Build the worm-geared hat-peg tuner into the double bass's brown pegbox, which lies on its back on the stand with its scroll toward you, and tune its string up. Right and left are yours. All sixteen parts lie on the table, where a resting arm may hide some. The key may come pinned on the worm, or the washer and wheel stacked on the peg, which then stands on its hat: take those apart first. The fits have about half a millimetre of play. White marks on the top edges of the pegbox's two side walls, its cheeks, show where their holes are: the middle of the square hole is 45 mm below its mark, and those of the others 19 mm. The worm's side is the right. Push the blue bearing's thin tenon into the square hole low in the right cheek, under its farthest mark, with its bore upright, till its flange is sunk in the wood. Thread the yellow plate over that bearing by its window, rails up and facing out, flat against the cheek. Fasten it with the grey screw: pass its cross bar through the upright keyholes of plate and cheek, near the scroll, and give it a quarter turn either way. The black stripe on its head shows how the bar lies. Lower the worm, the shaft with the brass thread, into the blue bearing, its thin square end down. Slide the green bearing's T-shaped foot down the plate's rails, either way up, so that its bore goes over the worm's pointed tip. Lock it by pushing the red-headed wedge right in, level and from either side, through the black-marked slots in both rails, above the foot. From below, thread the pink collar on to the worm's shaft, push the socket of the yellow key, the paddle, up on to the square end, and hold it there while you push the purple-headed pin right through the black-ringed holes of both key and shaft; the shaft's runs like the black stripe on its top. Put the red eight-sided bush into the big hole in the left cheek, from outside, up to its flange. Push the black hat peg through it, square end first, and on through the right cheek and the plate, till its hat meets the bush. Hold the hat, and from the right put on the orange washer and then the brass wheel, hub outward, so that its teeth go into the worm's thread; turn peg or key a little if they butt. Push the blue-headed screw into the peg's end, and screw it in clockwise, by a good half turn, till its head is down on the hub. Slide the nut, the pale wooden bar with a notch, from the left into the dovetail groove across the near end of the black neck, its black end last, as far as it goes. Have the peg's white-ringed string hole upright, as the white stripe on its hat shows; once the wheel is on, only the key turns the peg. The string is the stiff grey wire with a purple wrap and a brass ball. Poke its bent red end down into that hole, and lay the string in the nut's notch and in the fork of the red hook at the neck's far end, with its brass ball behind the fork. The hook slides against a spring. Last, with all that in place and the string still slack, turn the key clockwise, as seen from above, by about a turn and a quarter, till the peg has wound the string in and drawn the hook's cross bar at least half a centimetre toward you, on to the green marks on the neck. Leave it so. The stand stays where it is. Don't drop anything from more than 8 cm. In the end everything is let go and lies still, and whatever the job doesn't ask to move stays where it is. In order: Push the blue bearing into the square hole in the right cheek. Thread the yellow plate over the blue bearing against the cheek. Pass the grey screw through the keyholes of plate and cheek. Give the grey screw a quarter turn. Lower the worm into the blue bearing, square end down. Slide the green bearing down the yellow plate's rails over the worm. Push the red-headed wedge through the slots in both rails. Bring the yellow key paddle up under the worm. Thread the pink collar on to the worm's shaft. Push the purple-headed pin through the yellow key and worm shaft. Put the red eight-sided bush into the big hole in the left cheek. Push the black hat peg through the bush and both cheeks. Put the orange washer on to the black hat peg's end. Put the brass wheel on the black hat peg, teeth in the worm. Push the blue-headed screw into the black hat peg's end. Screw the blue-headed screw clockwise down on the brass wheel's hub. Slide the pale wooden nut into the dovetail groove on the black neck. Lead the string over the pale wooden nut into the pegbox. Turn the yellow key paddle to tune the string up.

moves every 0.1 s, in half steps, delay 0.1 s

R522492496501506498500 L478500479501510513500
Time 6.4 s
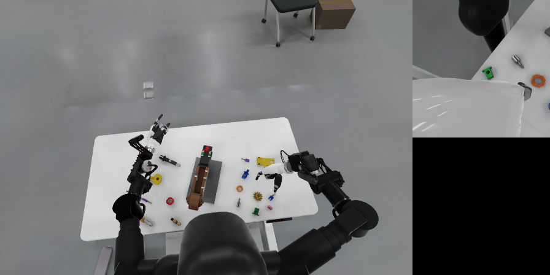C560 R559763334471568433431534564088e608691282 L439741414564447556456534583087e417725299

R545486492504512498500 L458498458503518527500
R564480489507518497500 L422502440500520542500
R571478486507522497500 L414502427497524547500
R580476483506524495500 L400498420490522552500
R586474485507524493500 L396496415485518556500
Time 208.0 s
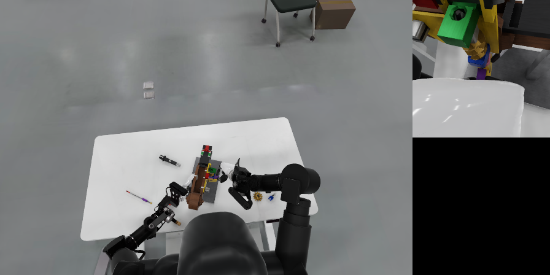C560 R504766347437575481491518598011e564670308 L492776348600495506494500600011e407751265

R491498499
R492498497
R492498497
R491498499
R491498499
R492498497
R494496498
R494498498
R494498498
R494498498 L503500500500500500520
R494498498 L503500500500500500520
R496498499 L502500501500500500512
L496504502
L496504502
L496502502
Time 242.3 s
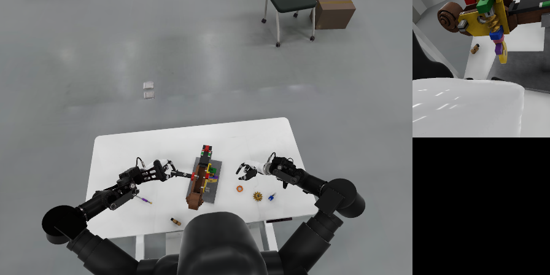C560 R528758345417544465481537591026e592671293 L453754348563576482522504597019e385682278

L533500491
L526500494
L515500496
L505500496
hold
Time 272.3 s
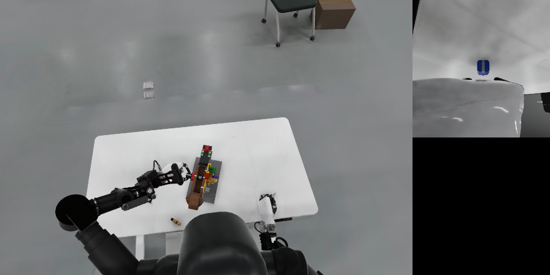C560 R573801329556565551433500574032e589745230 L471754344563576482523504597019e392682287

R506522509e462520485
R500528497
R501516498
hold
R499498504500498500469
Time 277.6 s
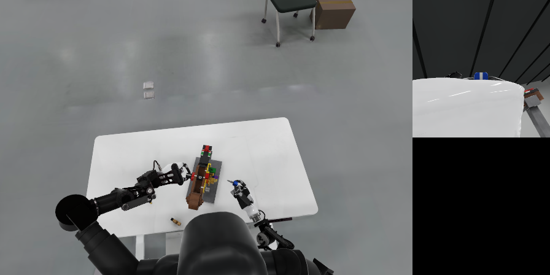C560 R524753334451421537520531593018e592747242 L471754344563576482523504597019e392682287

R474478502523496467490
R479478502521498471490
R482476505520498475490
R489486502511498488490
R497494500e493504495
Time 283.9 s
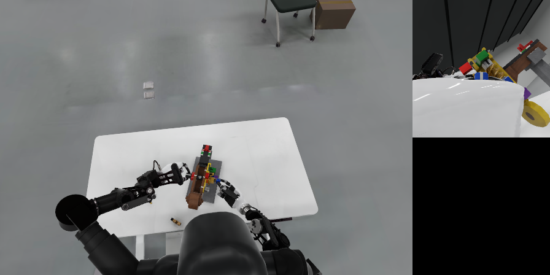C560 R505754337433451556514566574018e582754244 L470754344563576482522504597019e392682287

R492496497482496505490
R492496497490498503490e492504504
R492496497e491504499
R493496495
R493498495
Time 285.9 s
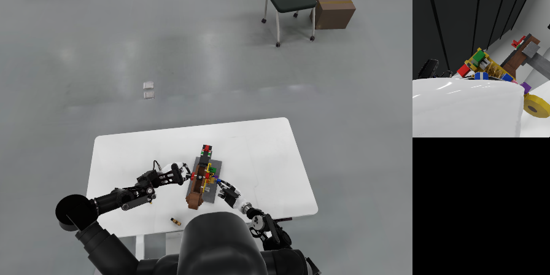C560 R506754337434455560511573567018e582754245 L470754344563576482522504597020e392682287

R500496497
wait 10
R496496499
R496496499
R494496498
R491496499
R490496500
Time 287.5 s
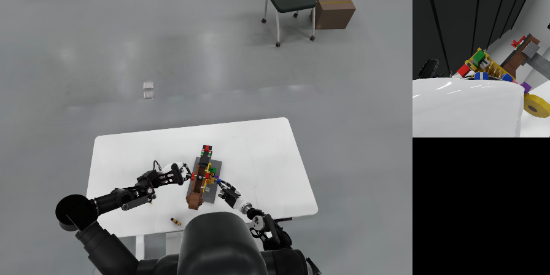C560 R506754337434455560512573567018e582754245 L471754344563576482523504597020e392682287

R490496500
R492496501
R494496501
R494498501
R494500501
R494498498
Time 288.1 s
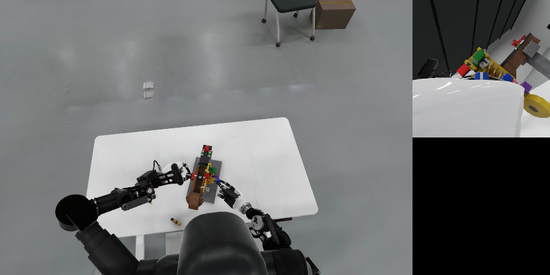C560 R505754337434455560512573567018e581754246 L470754344563576482523504597020e392682287

R495498497
R495498497
R495496497
R494496498
R493496500
R493498500
R493498500
R493498500
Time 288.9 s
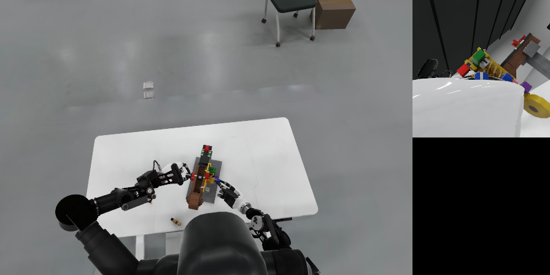C560 R505754337434455561512573567018e581754246 L470754344563576482523504597020e392682287

R494496498
R494496498
R494498498
R494498498
R494498498
R494498498
R494498498
R494498498
R494498498
R494498498
R498498499
R502498497
R505498496
R507496497
R504496498
R503498500
L498500503
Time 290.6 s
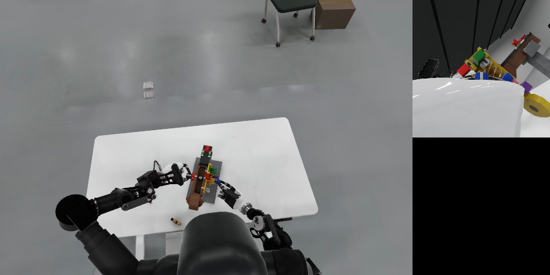C560 R505754336434455560511574567018e582754245 L471754343563576482523504597020e392682287

L498500503
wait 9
R500498500
R497498500
hold
hold
hold
hold
Re523488519
Re543476536
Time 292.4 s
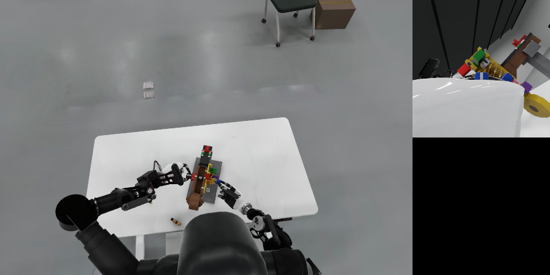C560 R505754336434455560511574567018e583753246 L471754343563576482523504597020e392682287

Re551470546
Re549466549
Re545464551
Re539462552
Re535460554
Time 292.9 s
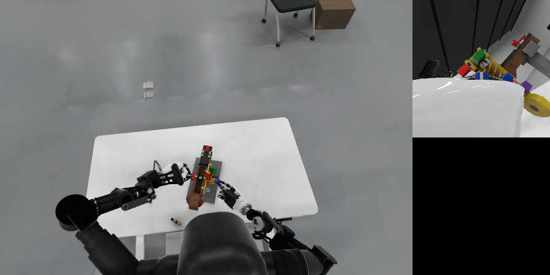C560 R505754336435455561511574567018e594745256 L471754343563576482523504597020e392682287

Re531456556
Re527454556
R499496502e521454557
R499496502e517452556
R498496503e511452557
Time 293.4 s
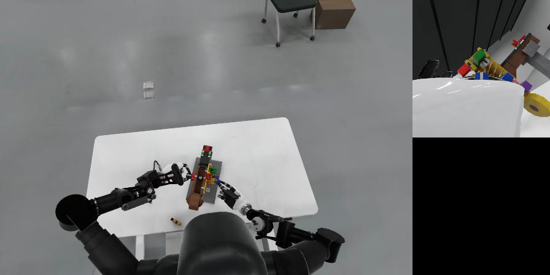C560 R505754336435455561511574567018e601735270 L471754343563576482523504597020e392682287

R498496503e507450556
R498494503e502452553
R496494502
R496496502
R497498500
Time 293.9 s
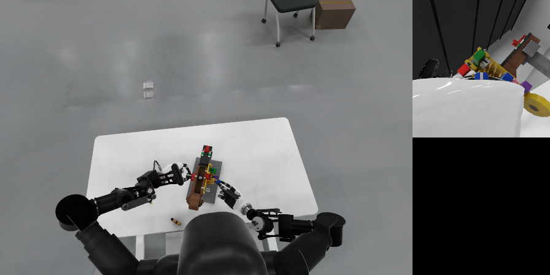C560 R505754336434455560511574567018e602725281 L471754343563576482523504597020e392682287

hold
R497498500
R497498500
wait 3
R497498500
R497498500
R497498500
R497498500
R497498500492498501490
R494496501480498503490
R494496501472498505490
R494496501467498506490
R496494499461498507490
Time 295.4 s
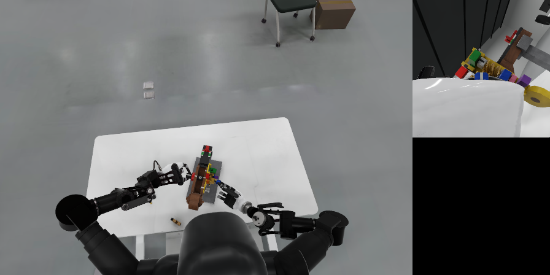C560 R505754336436464568508585553018e603722282 L471754344563576482523504597020e392682287

R496494499457498509490
R496494499461498510490
R497494500465498507490e502448526
R497494500469496505490e500442527
R496492502473496503490
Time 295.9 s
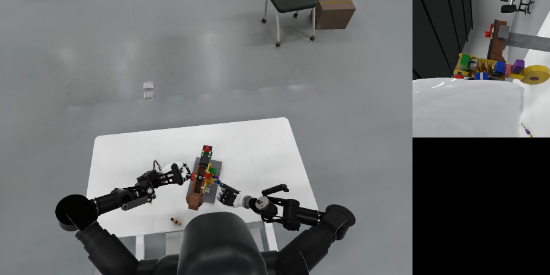C560 R505754336439484577500598521018e604716285 L471754344563576482523504597020e392682287

R496494502478498504490
R497494500482498505490
R497496500490498503490e499472512
R497496500e498476510
R496492502
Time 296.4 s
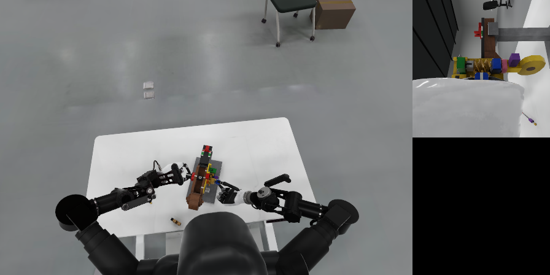C560 R505754336438496578497600502018e603709288 L471754344563576482523504597020e392682287

R497496500
R497496500
R497496500
R497496500
R497496500
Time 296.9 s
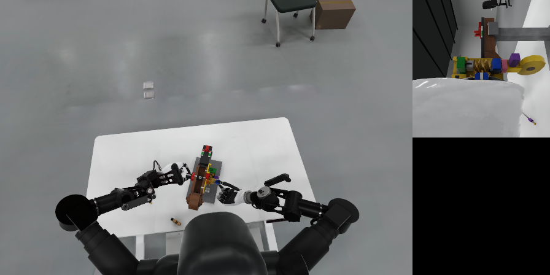C560 R505754336438497578497600502018e603707288 L471754344563576482523504597020e392682287

R497496500
R497496500
R497496500
R497496500
R497496500
R496496499490500503490
R496496499479500505490
R496494502471498506490
R496494502465498507490e491462520
R496494502461498510490e484448526
R495490504460498508490
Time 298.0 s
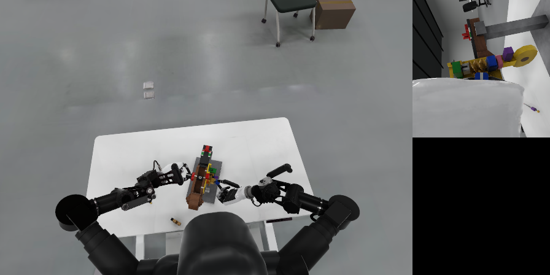C560 R505754336438513577491597477018e602702291 L471754344563576482523504597020e392682287

R495492504460498508490
R495490504464498506490
R495490504469498505490
R495490504475496504490
R495492504480496503490
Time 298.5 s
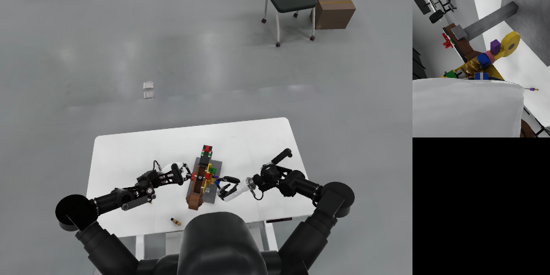C560 R505754337436532570484583447018e596690297 L471754344563576482523504597020e392682287

R495492504483498503490
R494494501492498501490
R494494501
R497496500
R497496500
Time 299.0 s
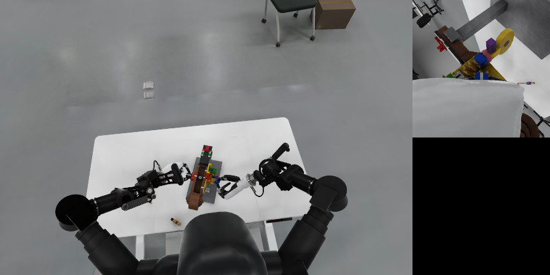C560 R504754337435539565484576437018e591685301 L471754344563576482523504597020e392682287

R497496500
R497496500
R497496500
R497496500
R497496500
R497496500
R497496500
R497496500
R497496500
R497496500499500502521
R497496500499500502521
R497496500500500500513
R507506505
R503502502
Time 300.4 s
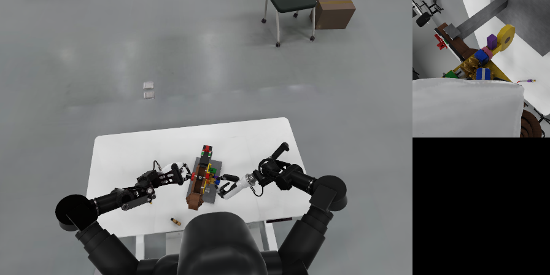C560 R503753336434539564483576437030e590685301 L471754344563576482523504597020e392682287

R503502502
R503502502
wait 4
R500500500518500495500
R500502500537498492500
R498496496550496489500
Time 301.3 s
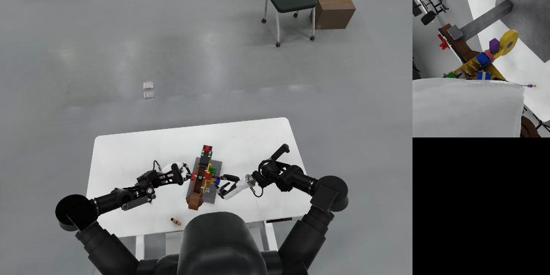C560 R504754337435535568486582445030e591684300 L471754344563576482523504597020e392682287

R500496497556496486500e510472483
R499494494559494485500e505478486
R495490497564492486500
R497496493562494485500
R497500490559496485500
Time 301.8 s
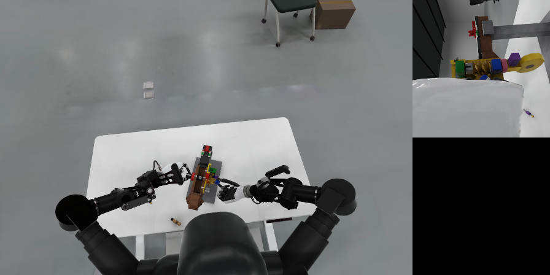C560 R505753338435503576501600497030e593681297 L471754344563576482523504597020e392682287

R495502487559494485500
R493506485558494484500
R493508485556494486500
R492512484555492485500
R496518485555494485500
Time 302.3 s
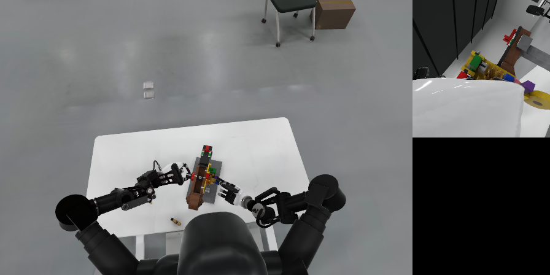C560 R503750338430469564513583554030e590691301 L471754344563576482523504597020e392682287

R524534490561504479500e565720384
R527534492569506478500e535682388
R529536494574506479500e514644397
R523536495569506478500e500608414
R514538488562502478500e492584428
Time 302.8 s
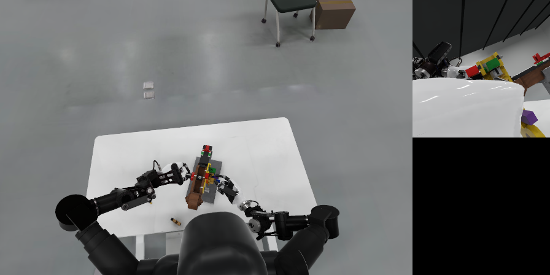C560 R503749338423451541517547587031e599723287 L470754344563576482522504597020e392682287

R506532487549500483500
R505526493538498488500
R501512498533498491500
R502514497525500493500
R501512496512500496500
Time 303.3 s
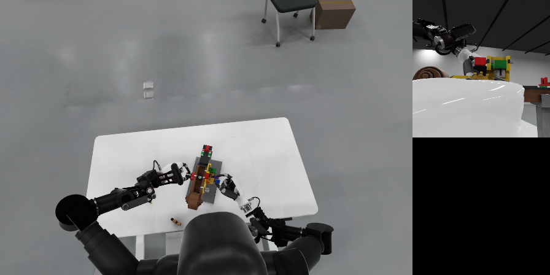C560 R504752337415449514520495598031e596738274 L470754344563576482522504597020e392682287

R500510497
hold
hold
hold
R501504496497502500489
R502506494496504502489
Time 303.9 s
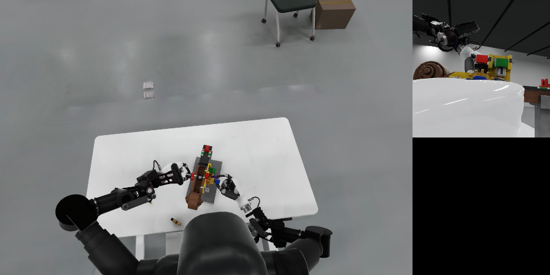C560 R504754337415449513520492598030e595740272 L470754344563576482522504597020e392682287

R501504496498502503473
R500500497499500502477e497510483
R498500499500500500486e498506489
R500502497499502502486
R498500499500500500486
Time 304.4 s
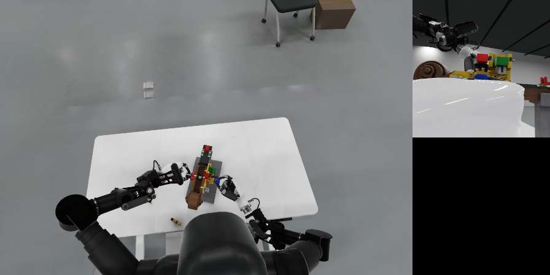C560 R505754336415449515522493597017e595742269 L470754344563576482522504597020e392682287

R498500499482500505490
R498500499463500508490
R497498498451498510490
R497498498445498512490e516490477
R497498498442498513490e514492480
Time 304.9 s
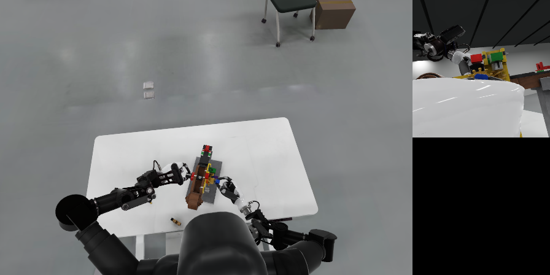C560 R504754336418449527521517596017e597739269 L470754344563576482522504597020e392682287

R497500493439500513490
R497498493439500513490
R496496495441498515490
R496498495442498513490
R497496498443498511490e522392594
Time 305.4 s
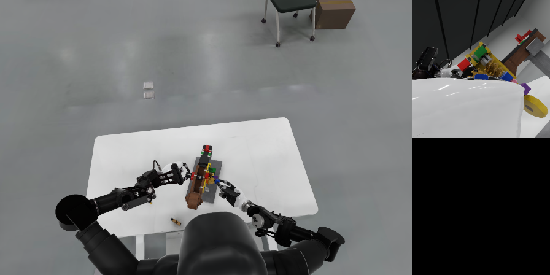C560 R504754337426462555515572568017e600734271 L470754344563576483522504597020e392682287

R497494500436496511490e516396578
R498492499430496512490e510410556
R498492499434496514490
R498494499439496513490
R496494499442498513490e492434536
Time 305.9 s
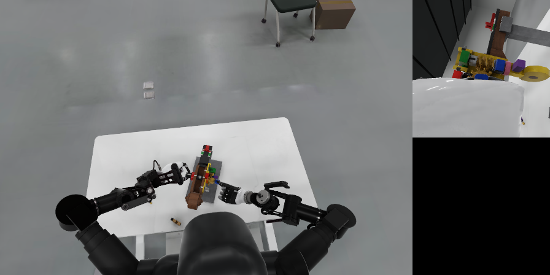C560 R504754337428490569503598517017e603714286 L470754344563576483522504597020e392682287

R497494500443498511490
R496492502449496510490
R494494501453498511490
R496494499461498510490
R496494499467498509490
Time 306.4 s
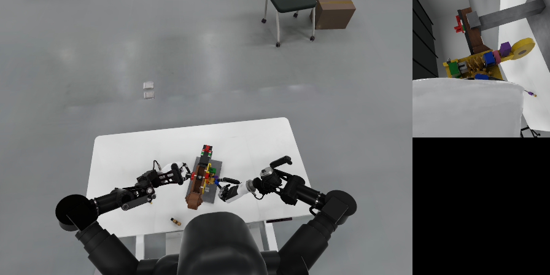C560 R504754337428516567491594468017e600700294 L470754344563576483522504597020e392682287

R496494499480498503490
R497494500e491484509
R496496499
R496496499
R497498498
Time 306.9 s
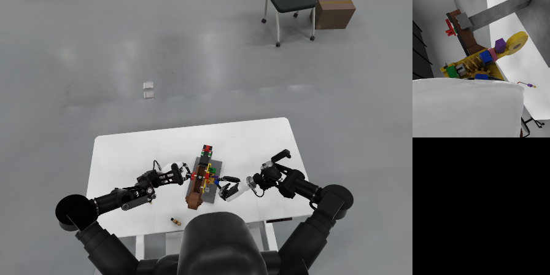C560 R504754337427522564490590457017e597696297 L470754344563576483522504597020e392682287

R497498498
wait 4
R498498499502500501536
R498498499502500501536
R500500500500500500523
R505506503498500499506
R505504503
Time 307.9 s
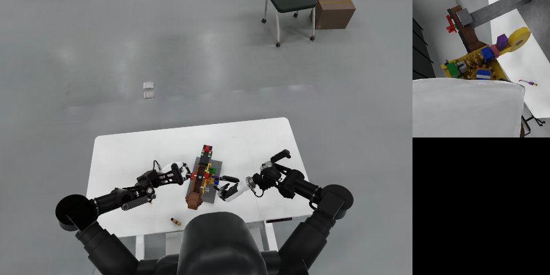C560 R503753336426521564489590457044e597696297 L470754344563576482522504597020e392682287

hold
hold
R504500501527500492500
R506498499555502488500
R503496492566500486500
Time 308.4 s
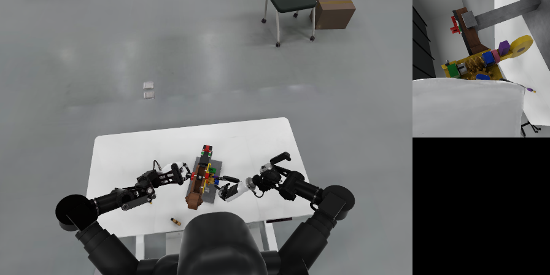C560 R504754338427515567493595471045e598696296 L470754344563576482522504597020e392682287

R504500491570500484500e514488483
R502500490570500484500e505498493
R495488494574498486500
R495500489569498485500
R493506485566498486500
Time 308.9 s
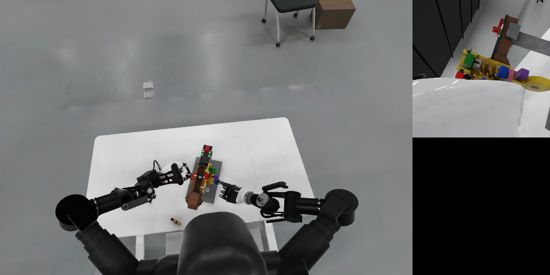C560 R505753338427479566509592539045e601698292 L470754344563576482522504597020e392682287

R490508486569498485500
R490510486568498484500
R498526486563500483500
R509546484562504482500
R505538486559504483500e488606420
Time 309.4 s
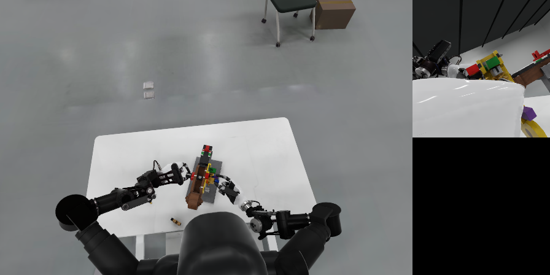C560 R503749337421452538518542589045e599722287 L470754344563576482522504597020e392682287

R502534490555504485500e480588427
R500532493546502486500
R498526499541502487500
R497516500522502493500
R498518496
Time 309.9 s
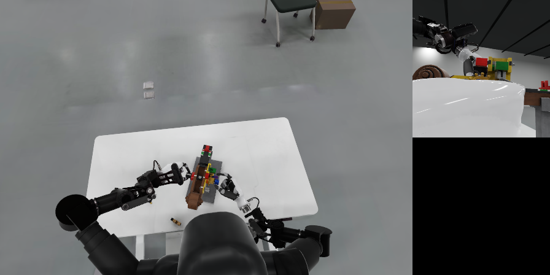C560 R504753337416449515522493597045e595740273 L470754344563576482522504597020e392682287

R498506499
hold
hold
hold
hold
hold
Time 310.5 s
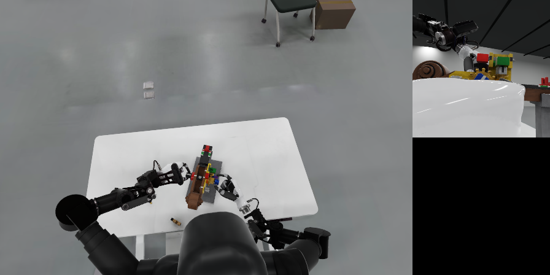C560 R504754336415449515522493597045e594742271 L470754344563576482522504597020e392682287

hold
R501500498500500500474
R501500498500500500474
R501500498500500500468
R500500500500500500479e499506487
R500500500500500500482e499506487
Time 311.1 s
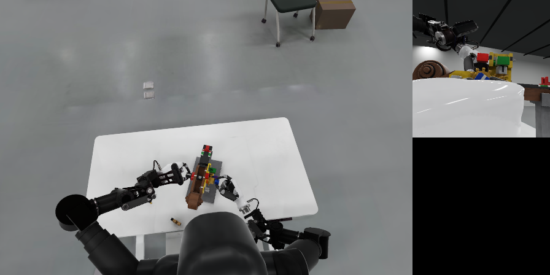C560 R504754336415449515522493597022e594742271 L470754344563576482522504597020e392682287

R501502498499500502482
R500500500500500500482
R498500499482500505490
R498500499463500508490
R498498499451498510490
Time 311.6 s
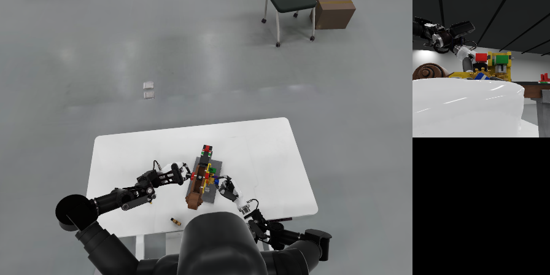C560 R503754336417448520522503597022e595742269 L470754344563576482522504597020e392682287

R498498499445498512490e516492477
R498498499442498513490e514494480
R499500494439500513490
R498498496441500515490
R498498496441498515490
